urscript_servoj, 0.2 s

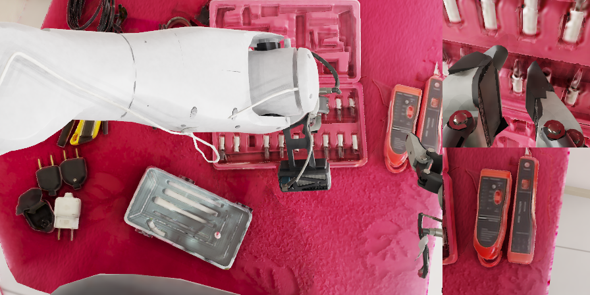R joints -90 -80 92 -127 -77 -4 64, 450 -230 163, 80 15 -59, 18 -98 0, 121. L joints -5 -88 36 -67 91 -38 4, 463 -33 29, 18 -22 -96, -30 92 -27, 11. Camera 197 8 956, 19 6 -98, 29 -96 0
servoj([-1.5722, -1.3919, 1.5983, -2.2230, -1.3414, -0.0714, 1.1158]) # right
rq_move(0) # right
servoj([-0.0913, -1.5433, 0.6211, -1.1686, 1.5795, -0.6639, 0.0774]) # left
rq_move(232) # left

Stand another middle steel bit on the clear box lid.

servoj([-0.0821, -1.5475, 0.6249, -1.1599, 1.5839, -0.6576, 0.0795]) # left
rq_move(233) # left
